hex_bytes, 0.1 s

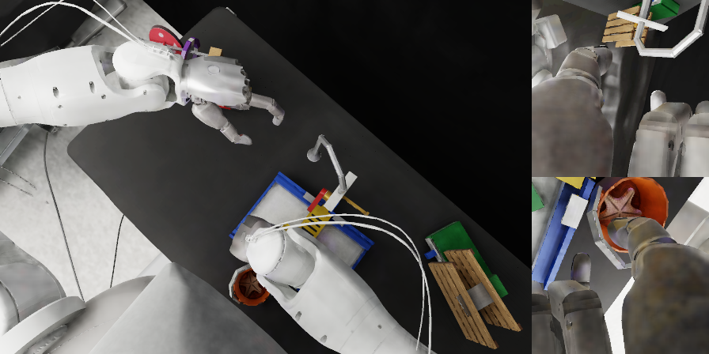R -15 876 5, 24 94 -24, 62 -34 -70, 29, tips -43 -80 195, -39 -116 195, -19 -80 96, 0 -82 92, 20 -87 81. L -12 686 239, 53 74 -42, 81 -31 49, 50, tips -48 71 199, -46 131 200, -17 78 100, 1 80 93, 21 83 84. Camera 998, 0 98 21, 100 0 0

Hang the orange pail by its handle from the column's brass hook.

7E67F780A7E981A7EBB4480080080080080080080080080080080080080080080080080080080080080074D800800800800800800800800800800800800800800800
